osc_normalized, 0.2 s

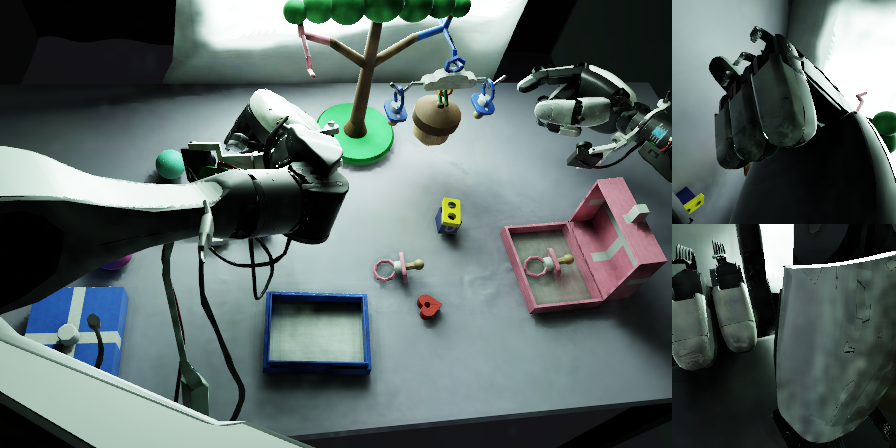R 589 -205 133, 5 99 9, -95 2 32, 54, tips 12 111 79, 13 31 85, 21 74 13, 40 72 5, 56 71 -7. L 456 204 98, 5 3 -100, 100 -4 4, 53, tips 24 -109 80, 26 -30 83, 20 -73 15, 36 -72 4, 53 -71 -8. Camera -5 209 702, 54 -14 -83, -9 -99 11

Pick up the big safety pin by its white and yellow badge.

[0.000, 0.000, 0.000, 0.000, 0.000, 0.000, -0.26, 0.000, 0.000, 0.000, 0.000, 0.000, 0.000, 0.000, 0.000, 0.000, 0.000, 0.000, 0.000, 0.000, 0.000, 0.000, -0.002, 0.009, -0.033, -0.023, 0.013, 0.021, -0.07, 0.000, 0.000, 0.000, 0.000, 0.000, 0.000, 0.000, 0.000, 0.000, 0.000, 0.000, 0.000, 0.000, 0.000, 0.000]
